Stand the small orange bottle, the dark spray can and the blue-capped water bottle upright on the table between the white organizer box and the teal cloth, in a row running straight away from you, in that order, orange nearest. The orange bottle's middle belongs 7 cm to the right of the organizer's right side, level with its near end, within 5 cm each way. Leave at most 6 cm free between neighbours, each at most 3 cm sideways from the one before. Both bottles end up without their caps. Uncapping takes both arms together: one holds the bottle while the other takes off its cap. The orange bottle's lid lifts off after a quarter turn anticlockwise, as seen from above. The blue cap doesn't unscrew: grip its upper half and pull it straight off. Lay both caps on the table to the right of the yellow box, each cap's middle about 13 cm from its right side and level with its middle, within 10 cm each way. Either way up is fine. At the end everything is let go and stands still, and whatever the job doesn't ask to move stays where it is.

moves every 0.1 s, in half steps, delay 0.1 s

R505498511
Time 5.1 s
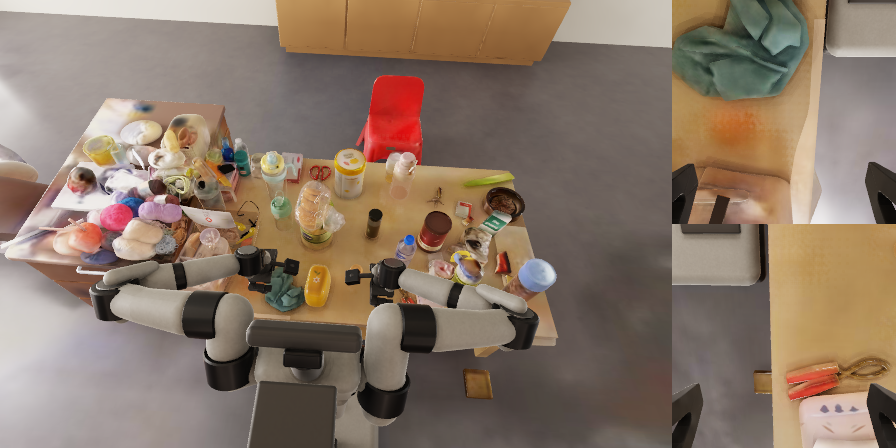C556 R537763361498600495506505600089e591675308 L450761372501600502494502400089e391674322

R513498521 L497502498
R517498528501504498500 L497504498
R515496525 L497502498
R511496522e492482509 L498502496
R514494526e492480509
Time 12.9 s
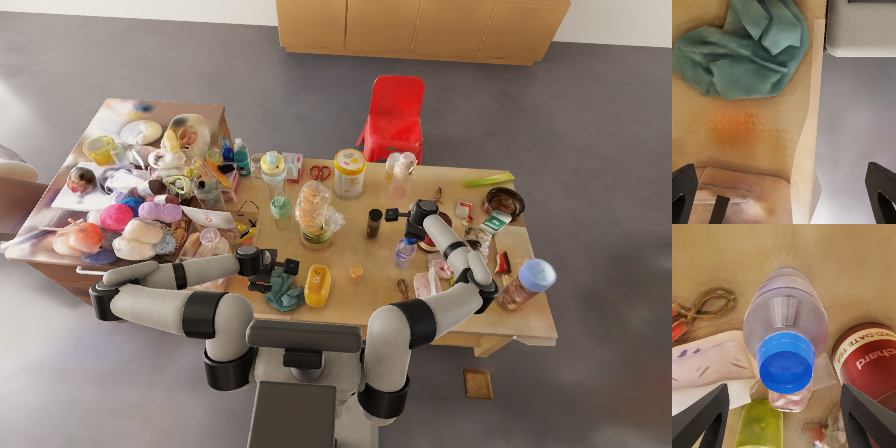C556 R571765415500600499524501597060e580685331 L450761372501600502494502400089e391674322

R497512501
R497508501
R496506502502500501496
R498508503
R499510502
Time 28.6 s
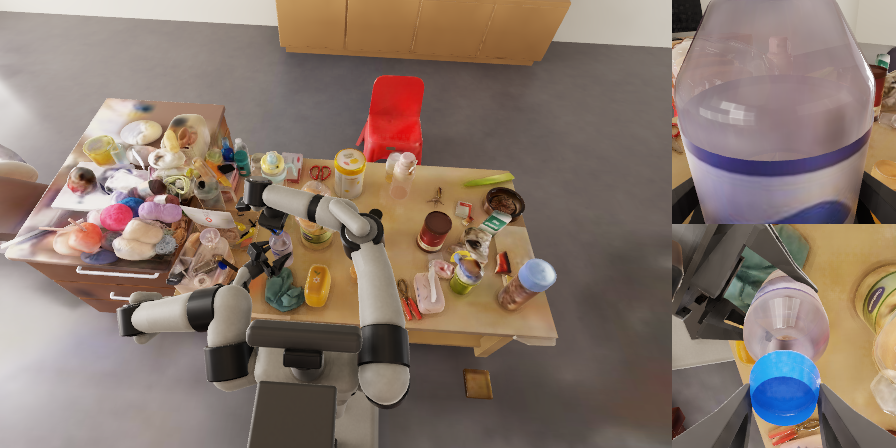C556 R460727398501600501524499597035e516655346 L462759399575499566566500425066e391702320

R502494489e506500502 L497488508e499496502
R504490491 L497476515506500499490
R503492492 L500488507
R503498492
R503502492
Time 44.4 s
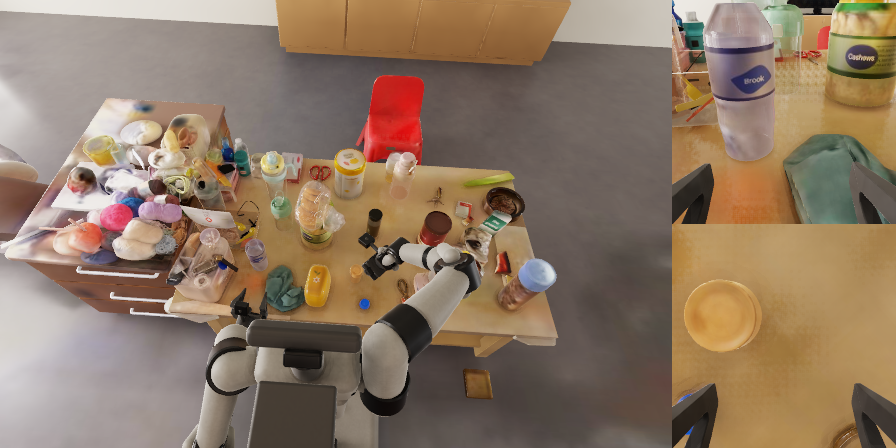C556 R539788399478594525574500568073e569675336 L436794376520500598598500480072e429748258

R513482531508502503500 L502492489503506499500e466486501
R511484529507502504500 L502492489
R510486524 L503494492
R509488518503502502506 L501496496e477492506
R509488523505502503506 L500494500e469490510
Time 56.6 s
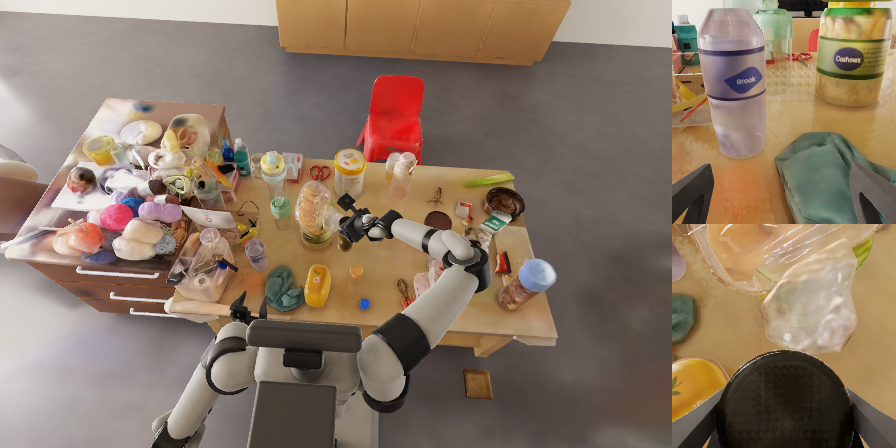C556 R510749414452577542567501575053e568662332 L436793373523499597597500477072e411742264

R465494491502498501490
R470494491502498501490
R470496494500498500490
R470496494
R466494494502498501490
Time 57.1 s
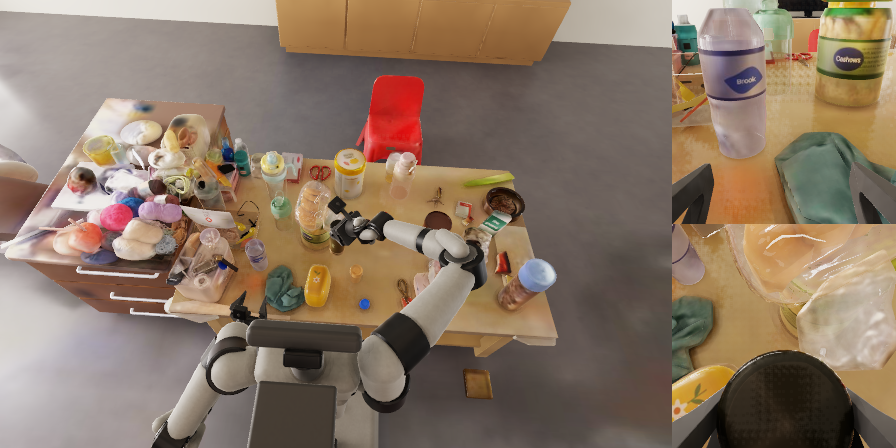C556 R504750412451577541565501576053e567662334 L436793373523499597597500477072e411742264

R466494494502496501490
R467494495
R467494495
R464494493502498501490
R466494494
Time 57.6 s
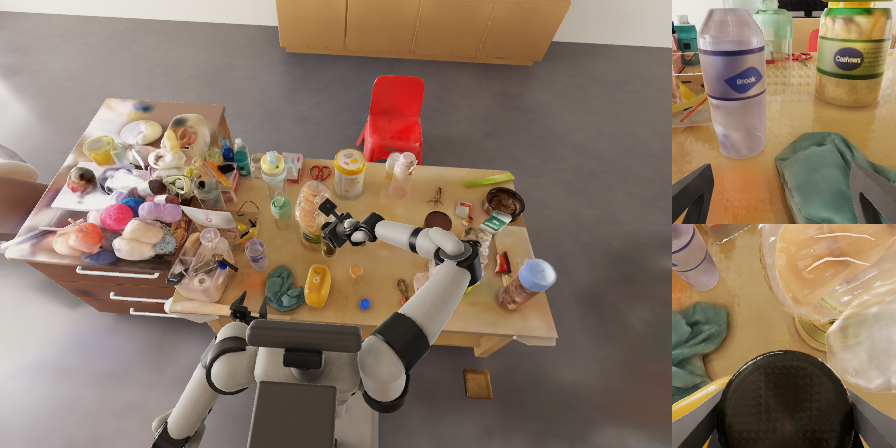C556 R496750410450577540564501577053e565662336 L436793373523499597597500477072e411742264

R467494495502498501490
R467496495500496500490
R467496492
R466494494
R466494494503498499490
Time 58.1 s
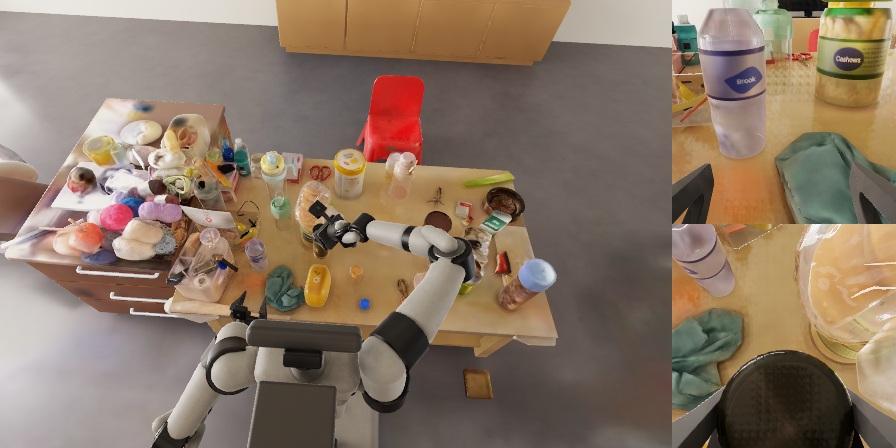C556 R489749408449577538561501579053e562663338 L436793373523499597597500477072e411742264

R465496491
R465496491502496501490
R468496493
R470496494
R468500493500498500490
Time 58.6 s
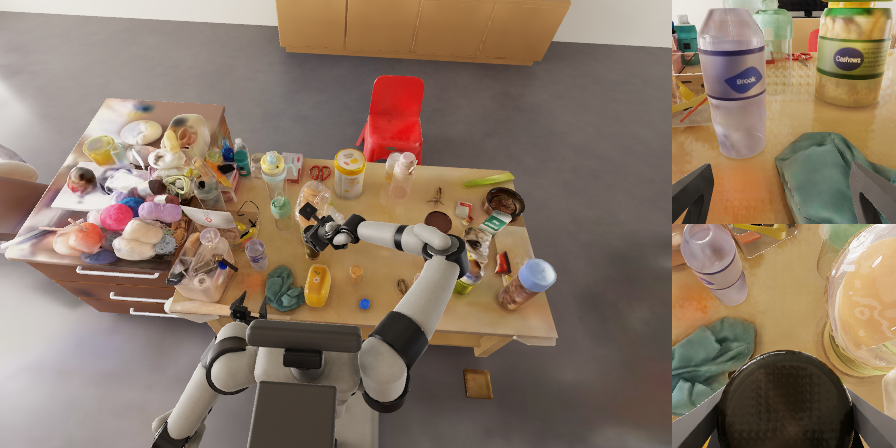C556 R482749406448577538559500580053e559663340 L436793373523499597597500477072e411742264

R465500491
R464500493
R468500493502498501490
R468502493
R470500494
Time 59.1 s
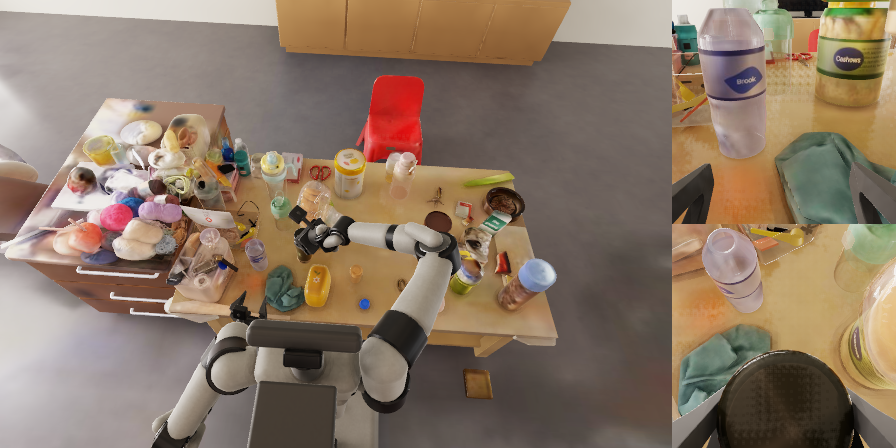C556 R475750403447577536557500582053e556665342 L436793373523499597597500477072e411742264

R469500496500498500490
R469500496
R471504497500498500490
R473506496
R472506498502498501490
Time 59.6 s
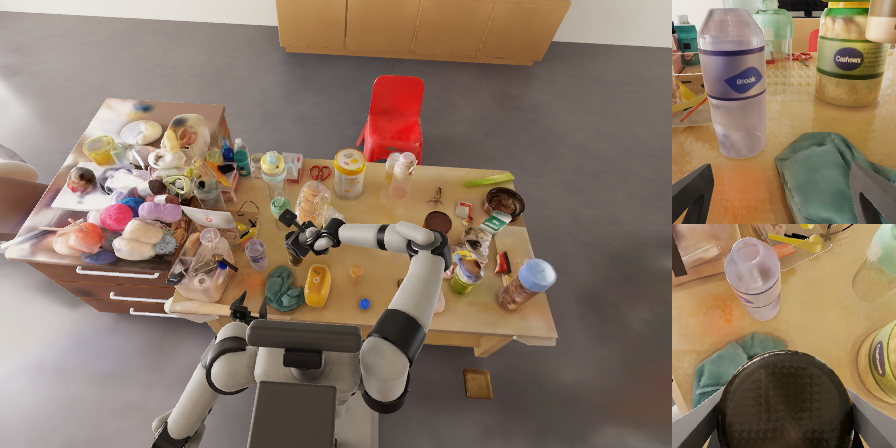C556 R468751401446577535555501584053e552667345 L436793373523499597597500477072e411742264

R471506497e473498508
R471506497e470496509
R469504496501498498490
R471500500
R474502502502498501490
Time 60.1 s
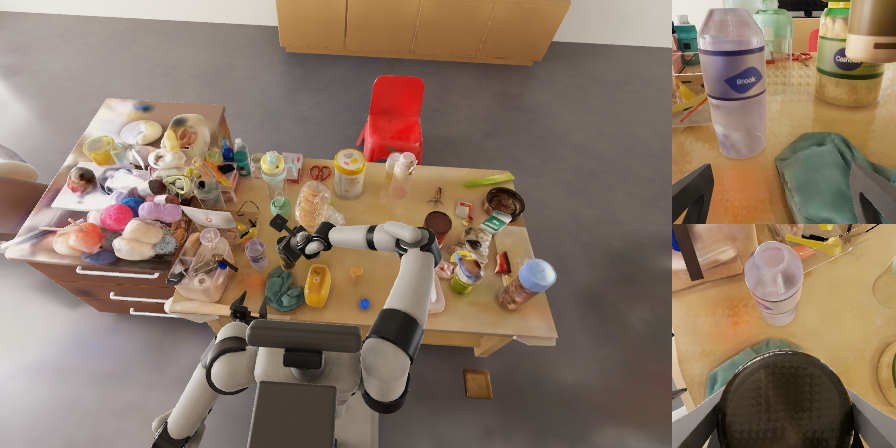C556 R461754398446578532553501585053e547668347 L436793373523499597597500477072e411742264

R474506499
R472508498
R469510496502498501490e468502508
R468510498e467498506
R472510498503498499490
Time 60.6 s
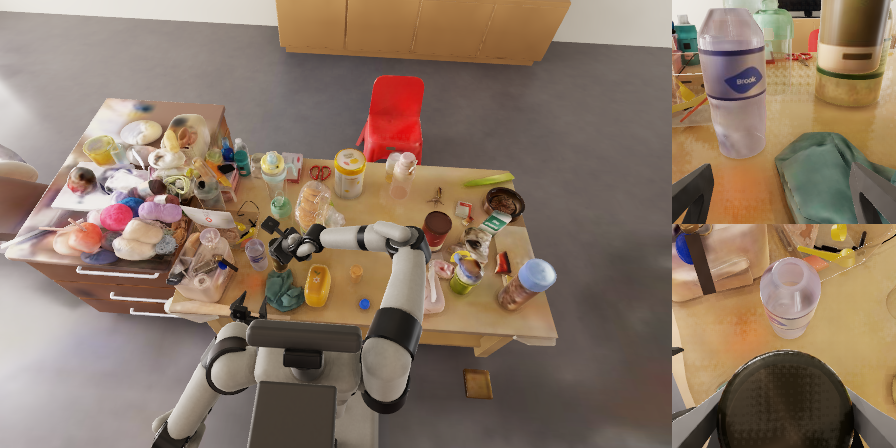C556 R454756397445577532551502586053e542670349 L436793373523499597597500477072e411742264

R472506498503498499490
R472506498
R474510499502498501490
R473514496
R473514496e469504503
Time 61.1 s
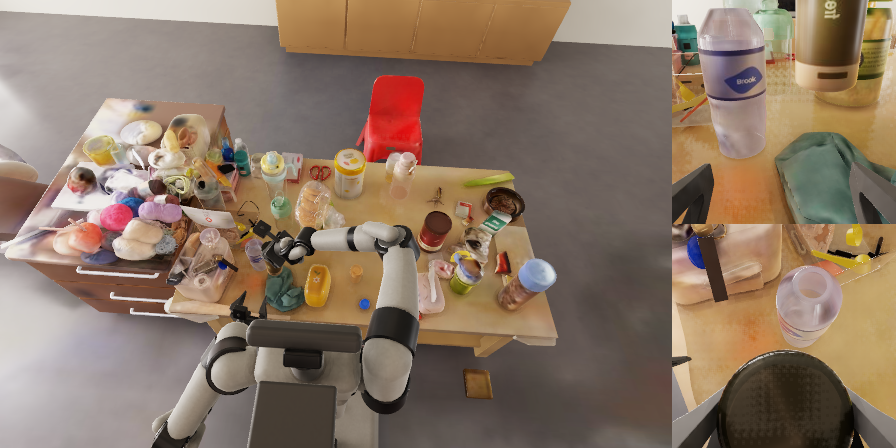C556 R448759396444577531549501587053e536671350 L436793373523499597597500477072e411742264

R472514495500498500490e467500502
R472512495
R471508500502498501490
R472510495
R473512494500498500490
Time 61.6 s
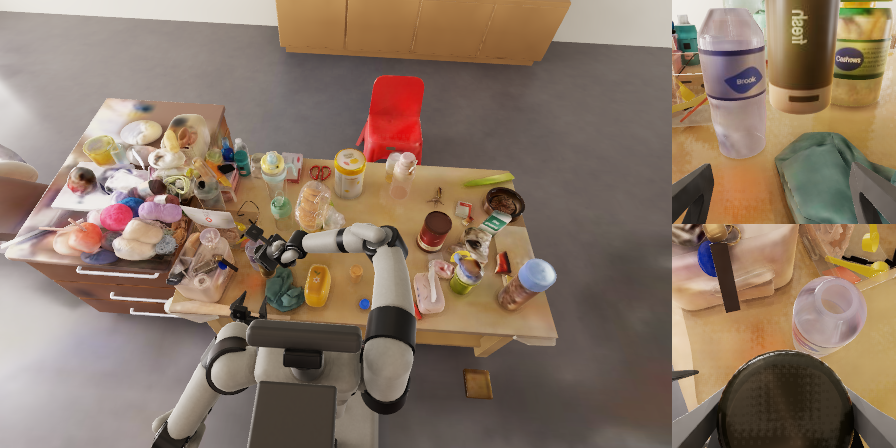C556 R441763394443577529547501588053e529674351 L436793373523499597597500477072e411742264

R475514498e471504500
R477518499503498499490e468506500
R476518496
R472514495499498502490
R472516495499498502490
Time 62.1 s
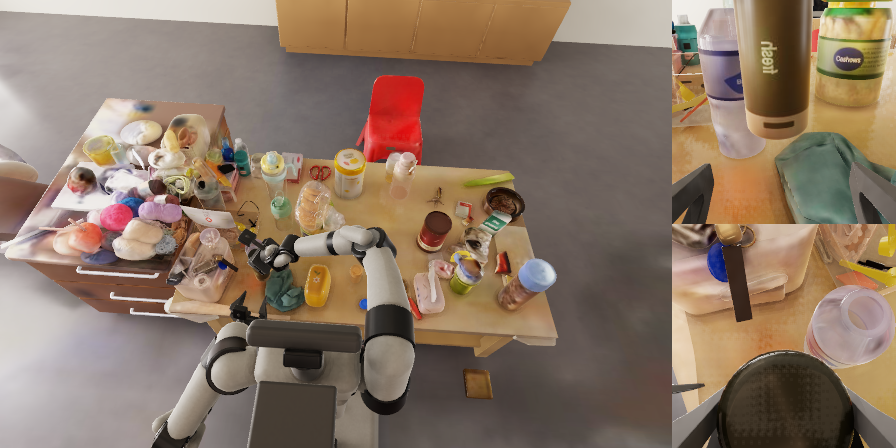C556 R436767393444577529546500589053e524676351 L436793373523499597597500477072e411742264

R473518494
R475518495502496501490
R479514495
R486520495e476506496
R487522498e475508495
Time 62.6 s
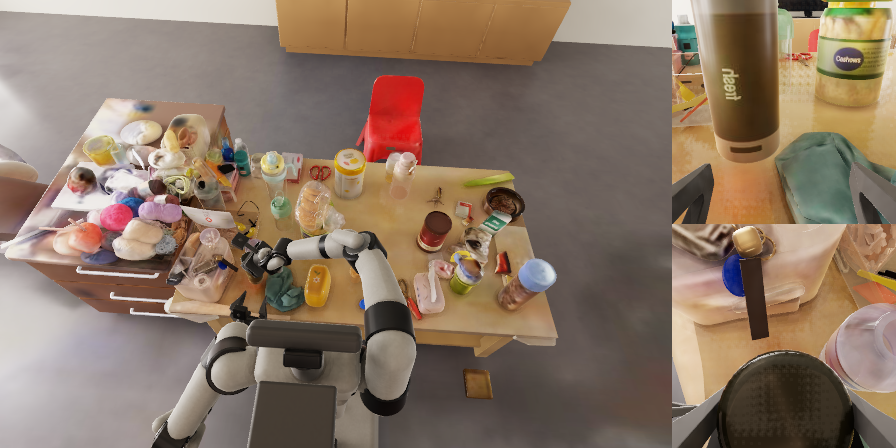C556 R431771392442577528544500590053e519680351 L436793373523499597597500477072e411742264

R487522498
R484516502
R487518498
R490518500
R492514502
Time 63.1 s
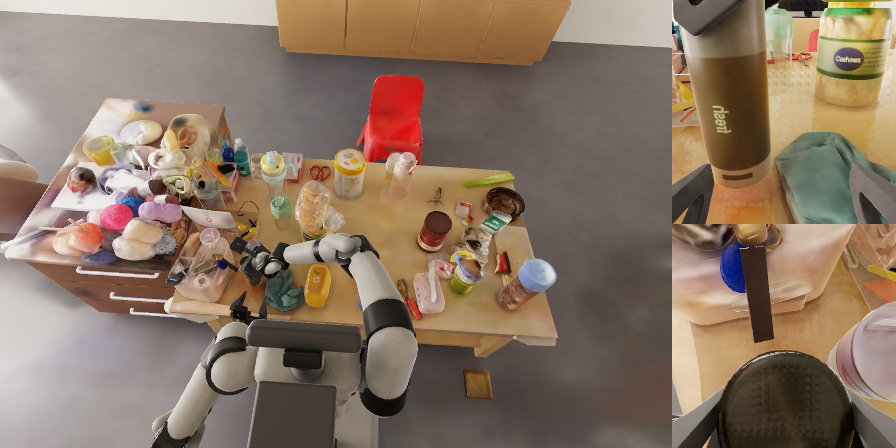C556 R428777392443577528544500590053e515684351 L436793373523499597597500477072e411742264

R491512499
R491512499
R491510499
R494506501e486498495
R494506501e485496494
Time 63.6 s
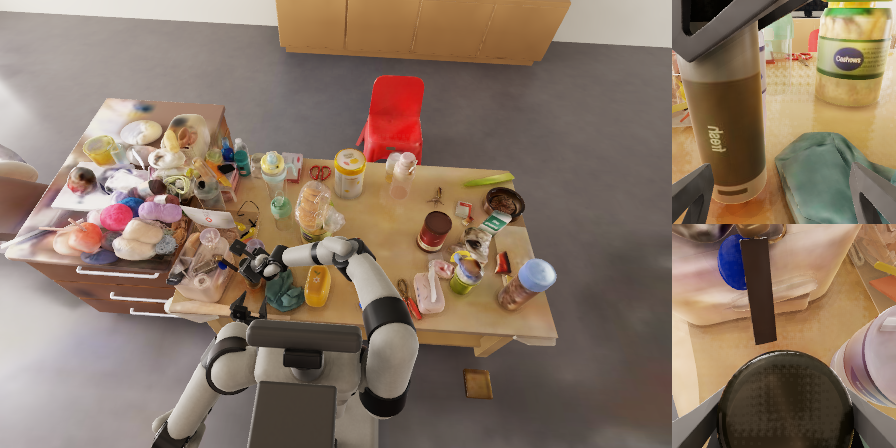C556 R427780391442577528544501590053e513686350 L436793373523499597597500477072e411742264

R493506503
R493502507
R495506504
R494508501
R496508502
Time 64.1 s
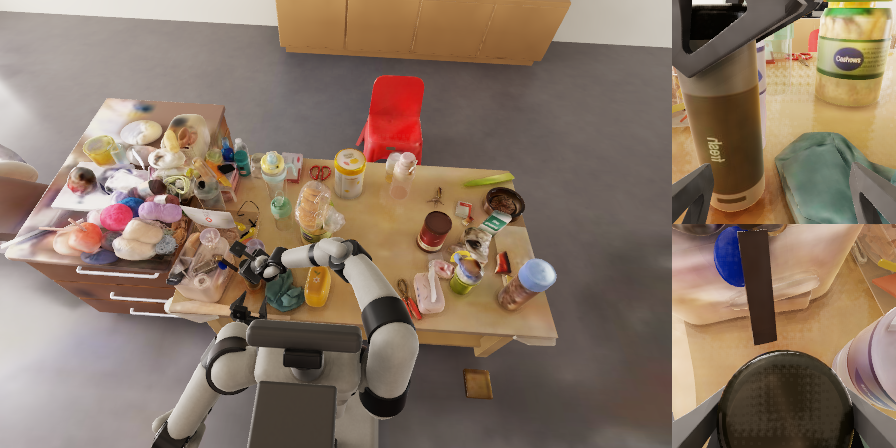C556 R427782391443577528544500590053e511687350 L436793373523499597597500477072e411742264

R496508502
R496508502
R496508499
R496508499
R496506502
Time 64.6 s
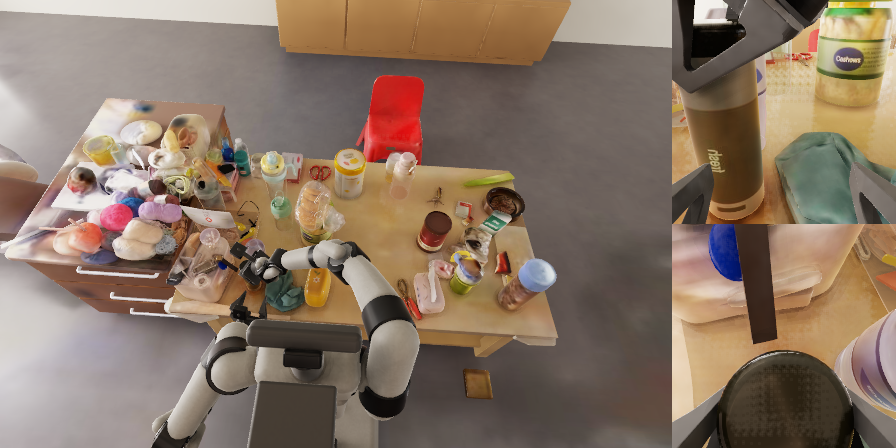C556 R427784391442577528544501590053e510689349 L436793373523499597597500477072e411742264

R496502502
hold
R499500502500498500526
R499500502500498500526
R499500502500500500523
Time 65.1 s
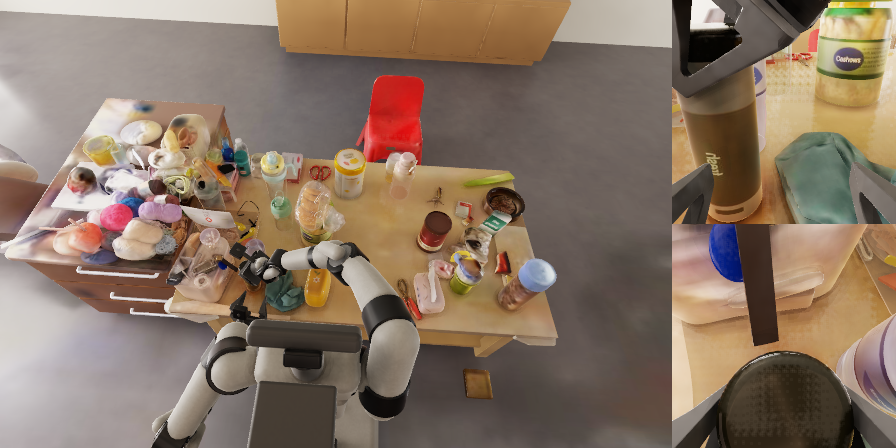C556 R426785392442577527543501590064e510690349 L436793373523499597597500477072e411742264

R500500500501500498505
hold
hold
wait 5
R512480496
R524462490
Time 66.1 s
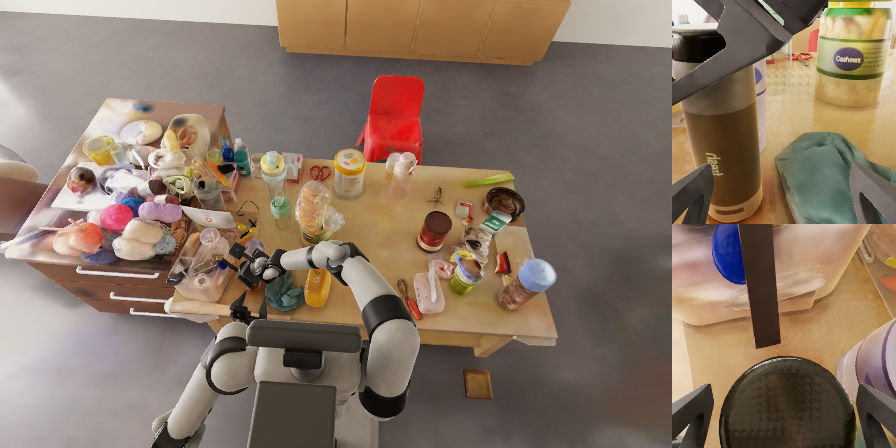C556 R426784391442577527543500590078e512687349 L436793373523499597597500477072e411742264

R551440486
R569422491499502497500
R565446503499502494500
R544474513499502494500
R532492507496500495500
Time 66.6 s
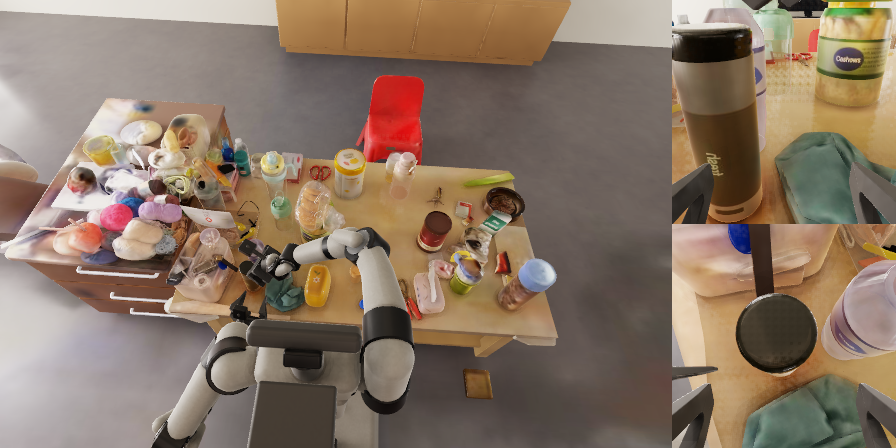C556 R438772389445579527543499590078e520675350 L436793373523499597597500477072e411742264

R524496492493498496500
R527494496
R530494499496500495500
R530494501496500495500e503472492
R530494499496498495500e503472492
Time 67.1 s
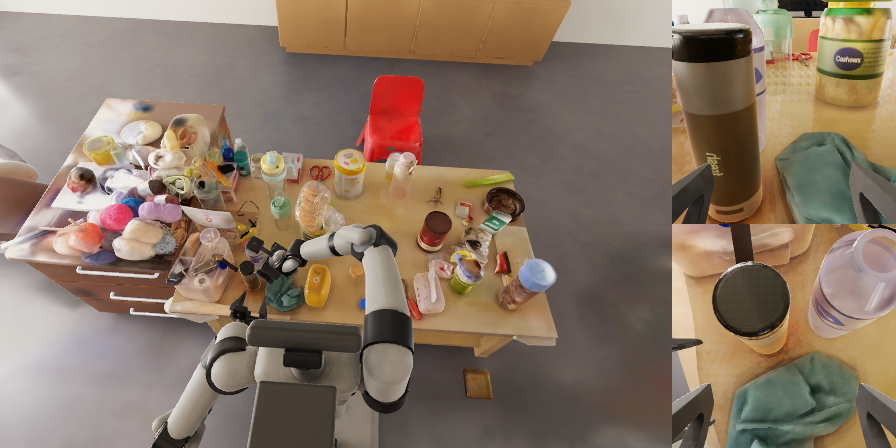C556 R445771389448582525543500590078e524671350 L436793373523499597597500477072e411742264

R515494496
R512496496497498498500
R521498497495498497500
R527496499496500495500
R530496501496500495500
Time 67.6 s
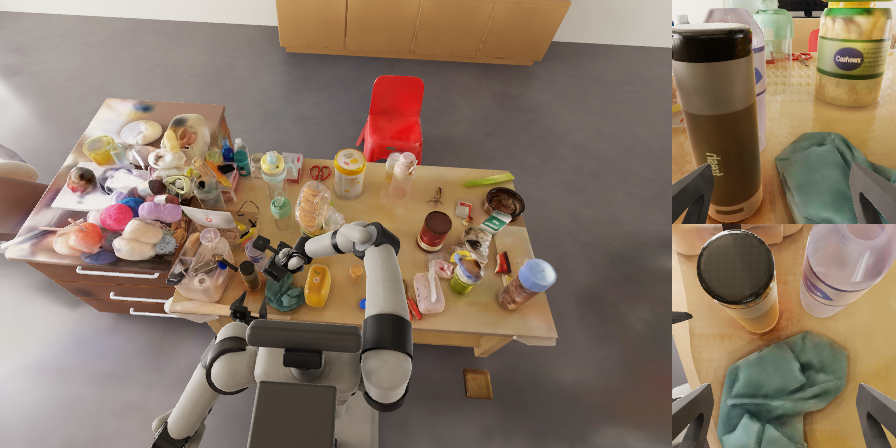C556 R451771390451584523542499591078e524667349 L436793373523499597597500477072e411742264

R531500497494498494500
R533500498494498494500
R530498499496500495500
R528498497496500495500
R521500495496498495500
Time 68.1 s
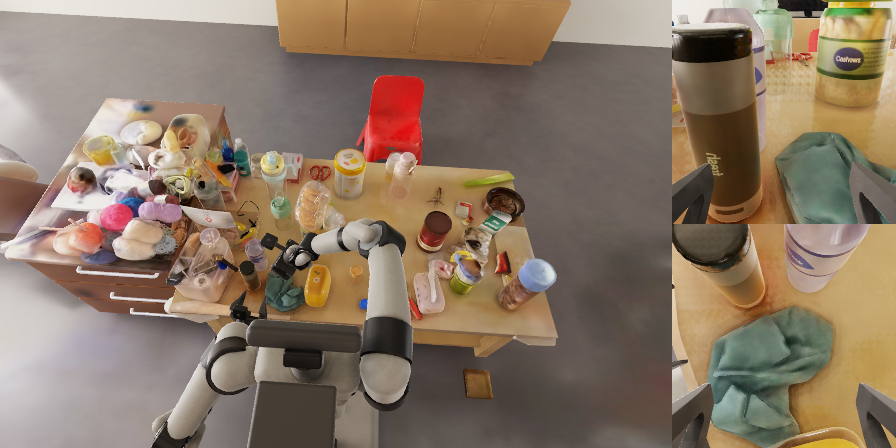C556 R458771391455587522542499591078e527664348 L436793373523499597597500477072e411742264

R521500497496498495500
R524500497496498495500
R532500500496498495500e521496497
R533500498494498494500e523498499
R530498499495500497500
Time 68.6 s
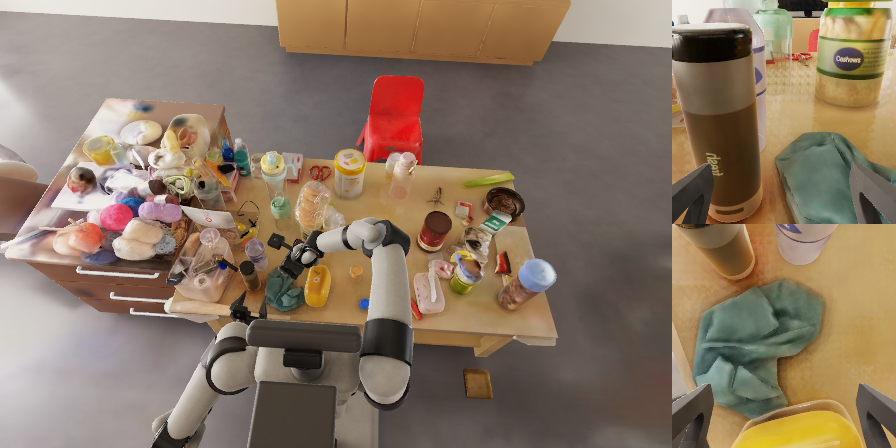C556 R467771392461590519541498591078e529662347 L436793373523499597597500477072e411742264

R524498497495500497500
R525498495494498494500
R527496499496498495500
R521498502e516498498
R523500499498498496500
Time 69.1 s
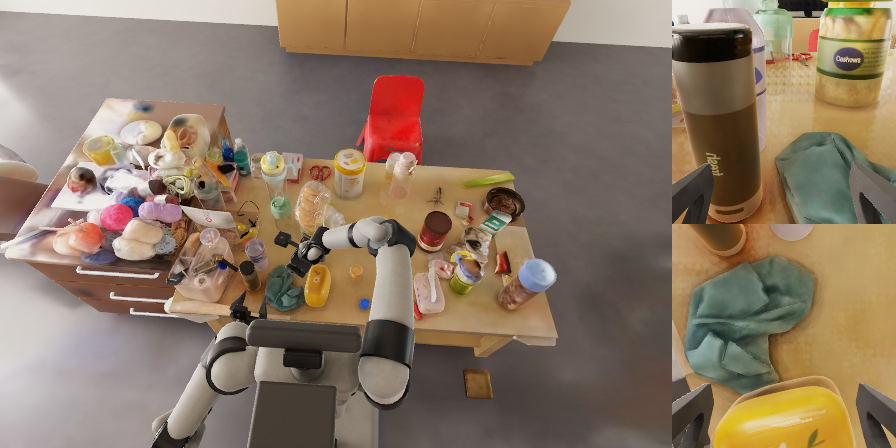C556 R473771393464592518541499591078e532661346 L436793373523499597597500477072e411742264

R524500497496498495500
R522500493493498496500
R527500496494500494500
R530498501496500495500e518500498
R532498502496498495500e523500499
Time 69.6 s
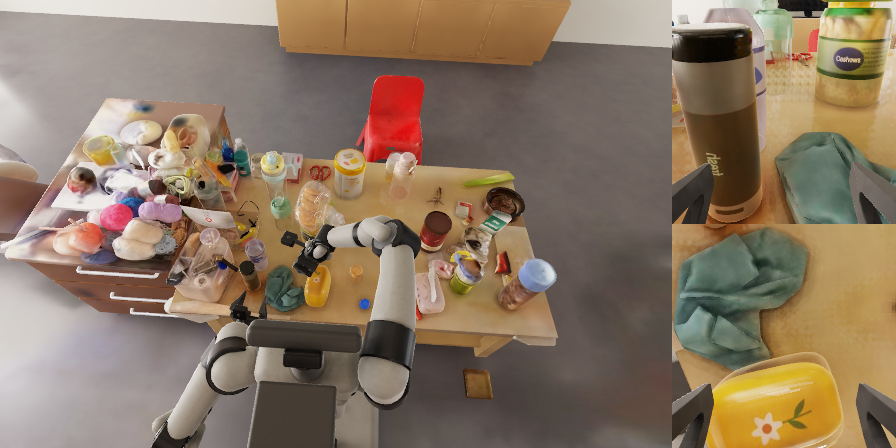C556 R480771393469594515540499592078e534660346 L436793373523499597597500477072e411742264

R530498501495500497500
R525502495493500496500
R515502496
R516502498498498496500
R524504500496498495500
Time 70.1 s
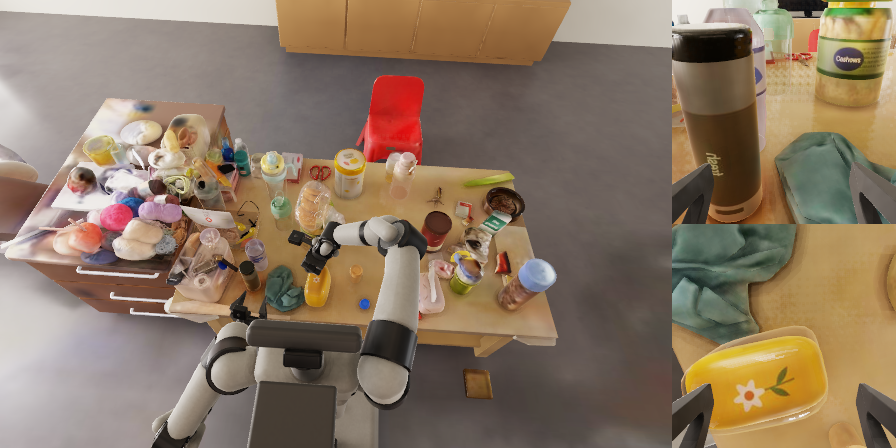C556 R485771393472595512540500592078e537660345 L436793373523499597597500477072e411742264

R533504501496500495500
R533500505497500493500e518502498
R533500505497500493500e518504498
R527500504497500498500
R526506498495500497500
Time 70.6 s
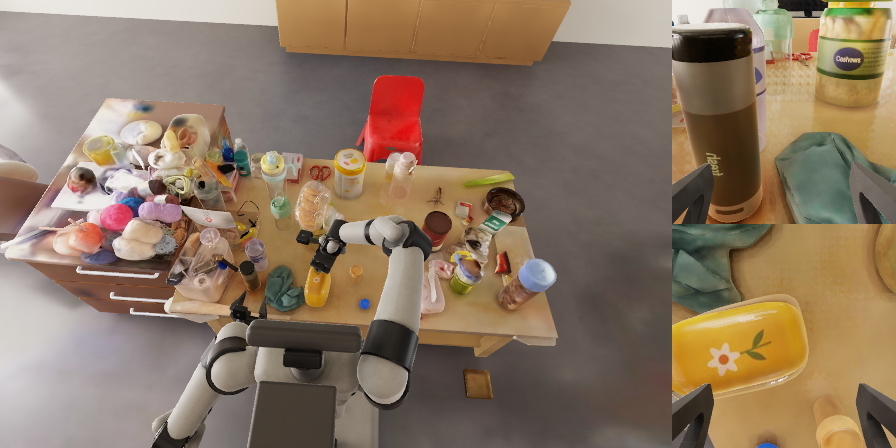C556 R493772394477597511539499592078e539660345 L436793373523499597597500477072e411742264

R527504499496500495500
R524504500
R524504500496500495500
R525506502496500495500
R530508501494500494500e516510501
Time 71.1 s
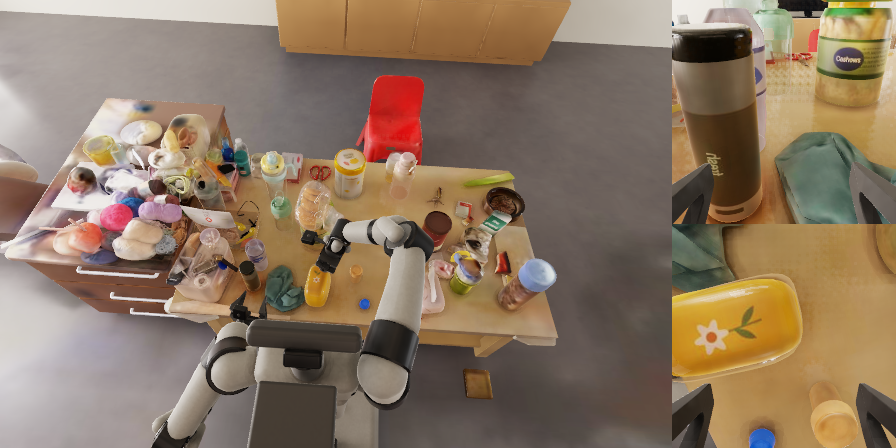C556 R499773395481598509539499592078e540660345 L436793373523499597597500477072e411742264

R529508500496500495500e519510501
R527508499495500497500
R527508499495500497500
R530508501496500495500
R533510498494500494500
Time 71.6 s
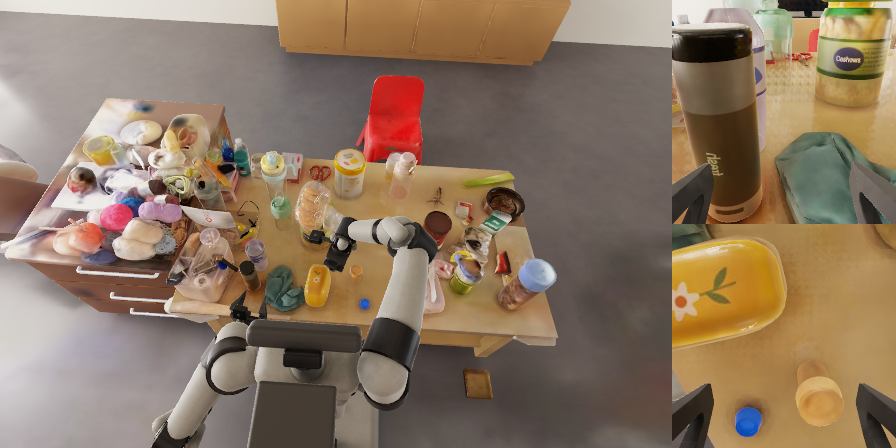C556 R506774396486599507538499593078e542661345 L436793373523499597597500477072e411742264

R521508497495500497500
R521508497496500495500
R524512497496500495500e513514502
R528514497494500494500e518516502
R522512496494502498500
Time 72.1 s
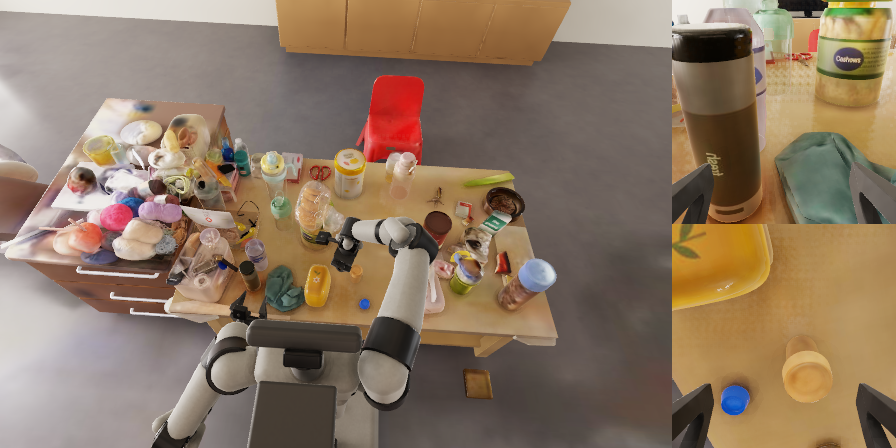C556 R513777396492600504537499593078e543662345 L436793373523499597597500477072e411742264

R520508499497500498500
R519508501497500498500
R514508500
R514510497497500498500
R515508496
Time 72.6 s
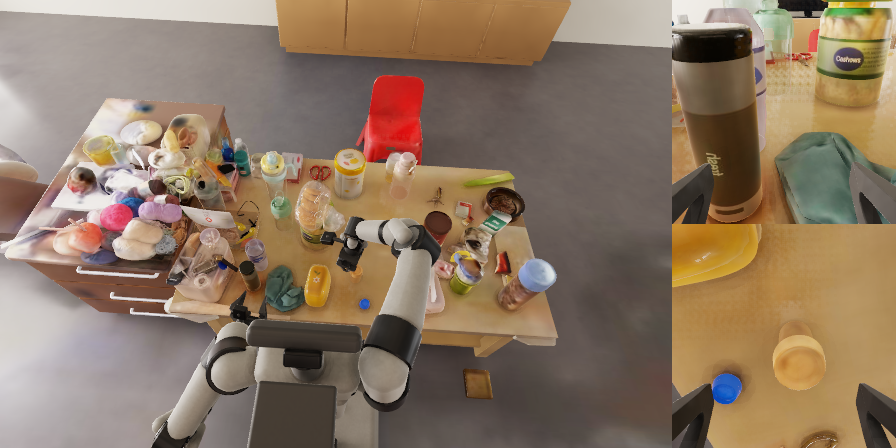C556 R517778397494600503537499593078e545664345 L436793373523499597597500477072e411742264

R514508497497500498500
R511508495
R509506497497500498505
R508506496497500498505
R509506497e512510501
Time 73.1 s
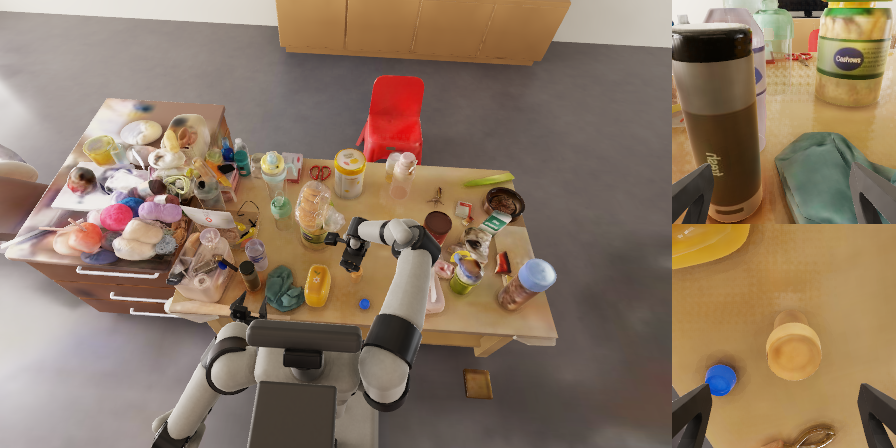C556 R520779398496600503537499593080e545665345 L436793373523499597597500477072e411742264

R509508494497500498500e513512502
R504508493
R504506493
R505504496496500499500
R508506496
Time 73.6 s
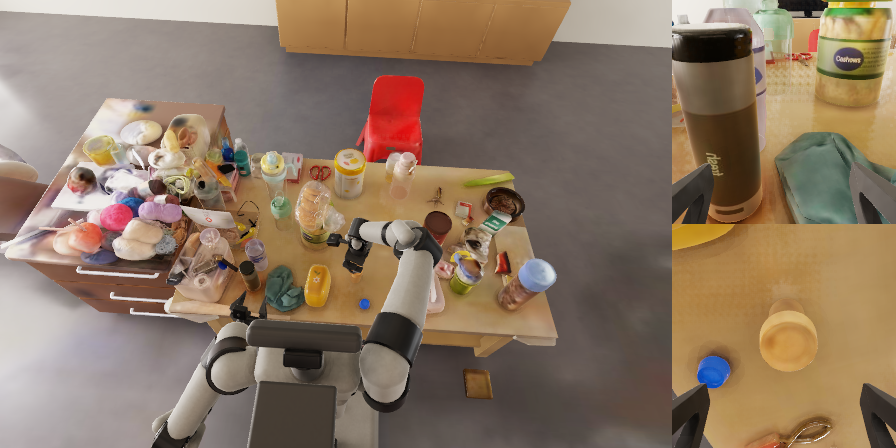C556 R523780398499600502537499593082e546666345 L436793373523499597597500477072e411742264

R508506498
R505506496497500501500
R505504496
R503504495
R501504496
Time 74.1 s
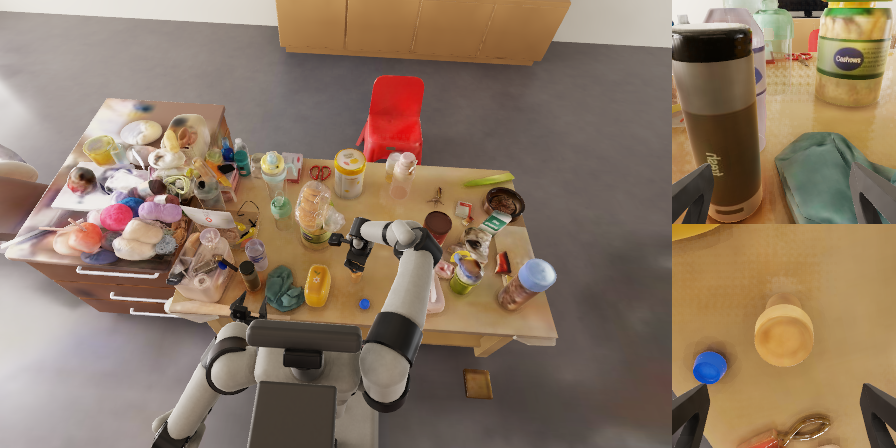C556 R524781398499600501537499593082e546666345 L436793373523499597597500477072e411742264

R501504496
R501504496
R501502496
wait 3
R500512500
R500526500
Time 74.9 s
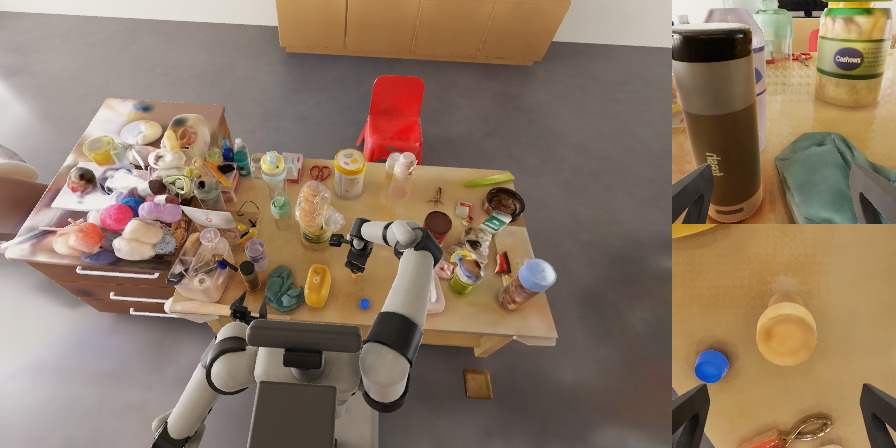C556 R525782398499600500537500593082e546667346 L436793373523499597597500477072e411742264

R498532499498500499500
R494520498
R493516500501498498491
R498518503503498499491
R498522503501500498495
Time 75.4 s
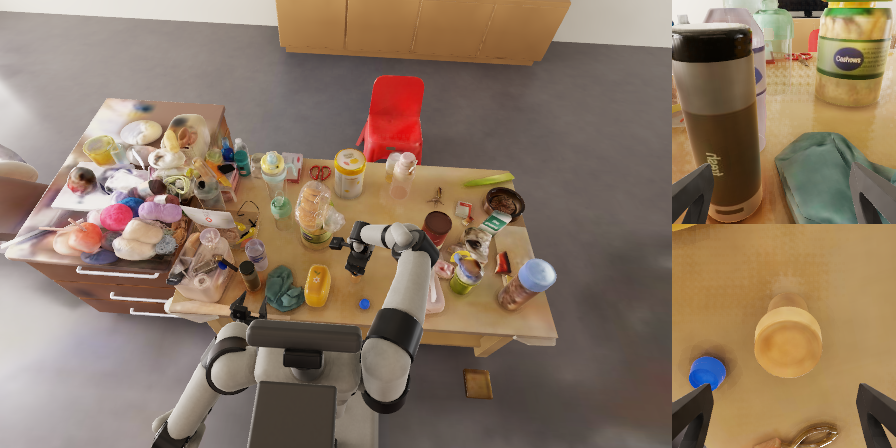C556 R525787397500600499537501593075e546671347 L436793373523499597597500477072e411742264

R499522502
R496518502
R496516502
R498514503e506516502
R498512503e506514502
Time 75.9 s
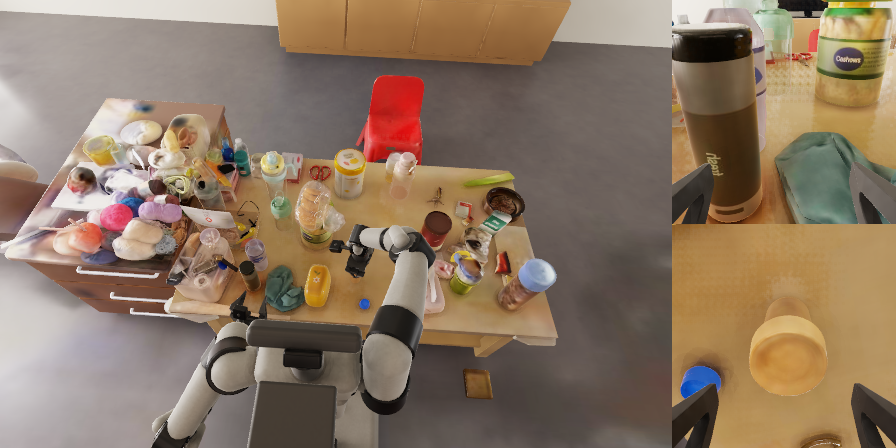C556 R526792397501600499537501593072e545675348 L436793373523499597597500477072e411742264

R494510501
R501510503
R501506506
R499506504
R497506505
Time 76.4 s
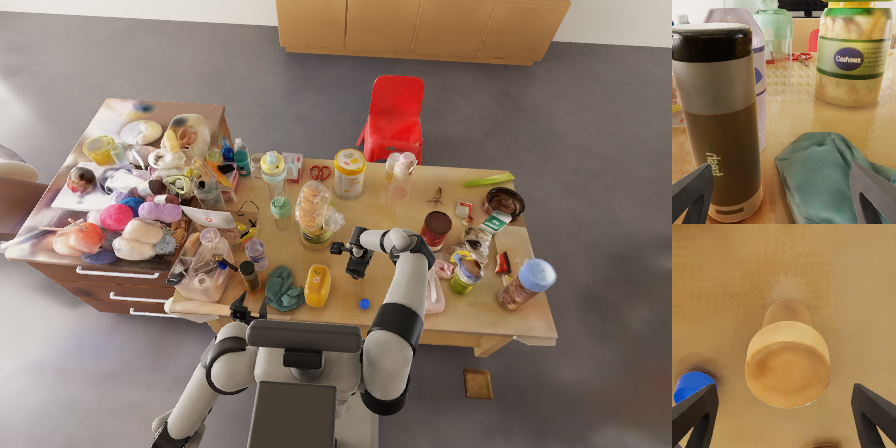C556 R526794397501600498538501593072e546678348 L436793373523499597597500477072e411742264

R497508505
R495508504
R496510502
R495510504
R495508504
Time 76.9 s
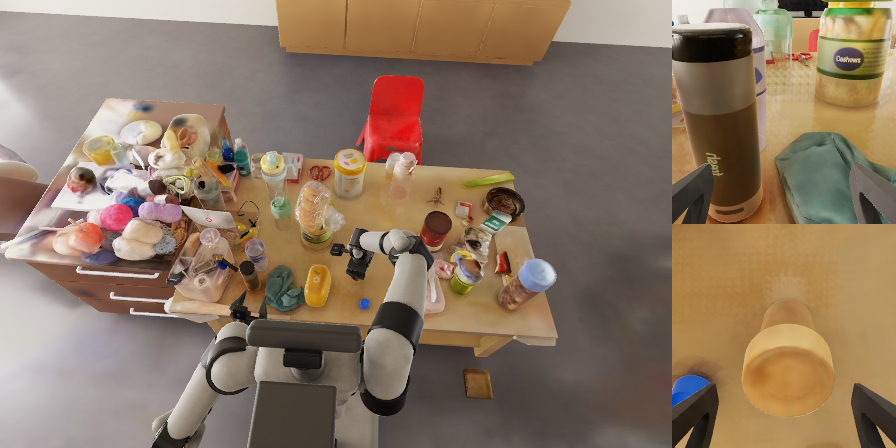C556 R527797397501600498538501593072e546680348 L436793373523499597597500477072e411742264

R494508506
R495506504
R495504504
R494500506
R494498506502498501460
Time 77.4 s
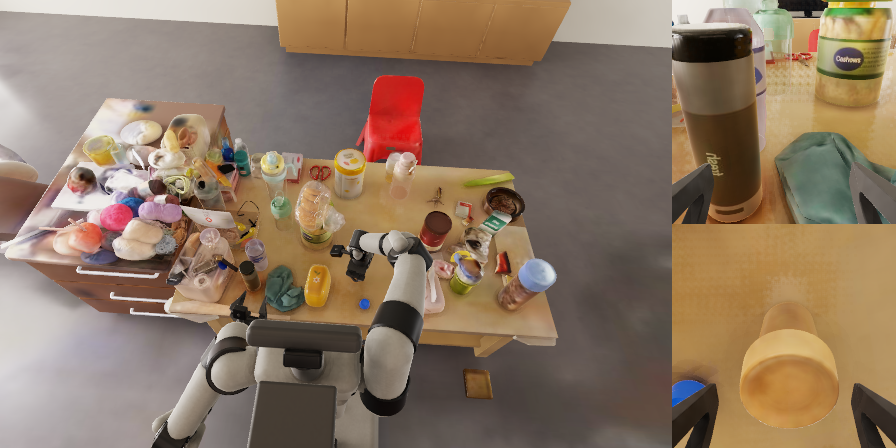C556 R527798397501600498538501593072e545681349 L436793373523499597597500477072e411742264

R494498506502498501460
R495498504502500501460
R495498504502500501460
R498498503502500501460
R498498503502500501460
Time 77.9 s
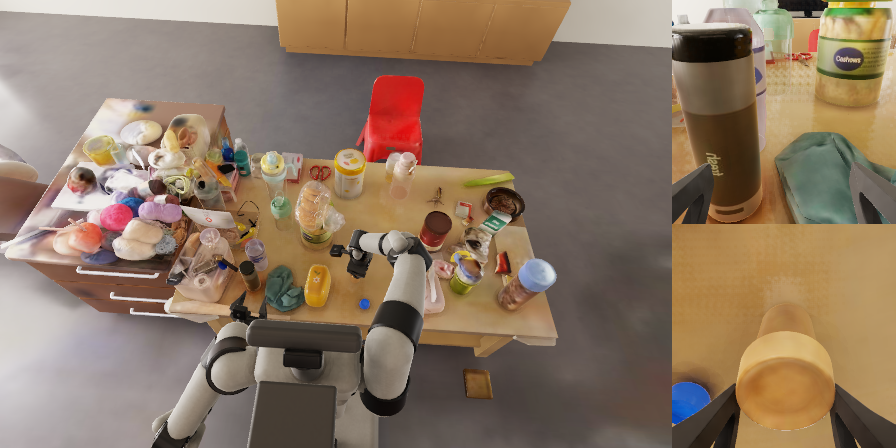C556 R526798397501600499537501593048e545681349 L436793373523499597597500477072e411742264

hold
hold
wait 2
R500488500
R500476500
R498468499
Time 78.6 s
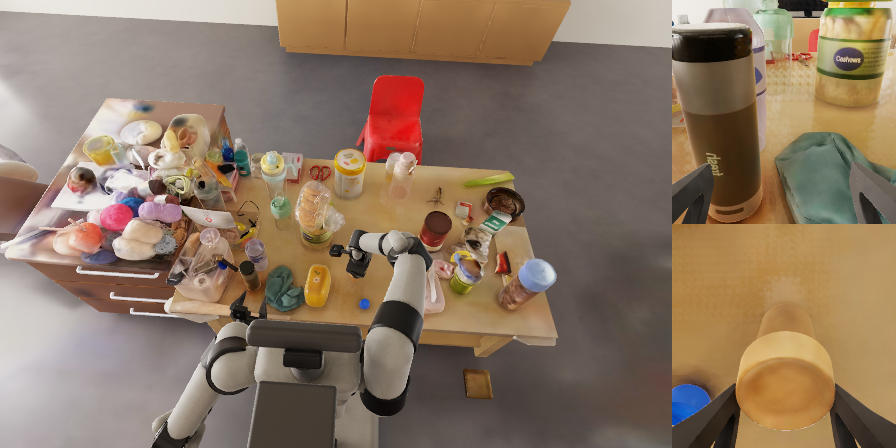C556 R525798397500600499537501593048e545680348 L436793373523499597597500477072e411742264

R505468503500502500490
R504470501
R502470497498504499490
R501468496
R501466498
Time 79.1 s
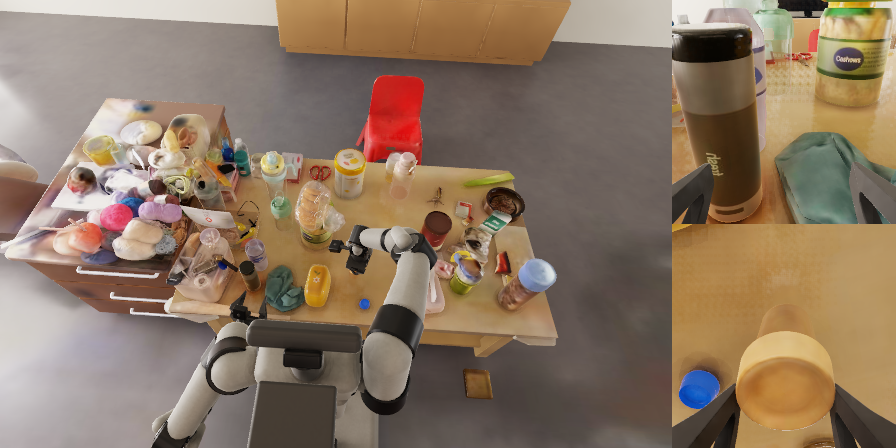C556 R524790398500600500538500593048e546674347 L436793373523499597597500477072e411742264

R504466498
R502466497498504499490
R501468496
R499474497
R499474494
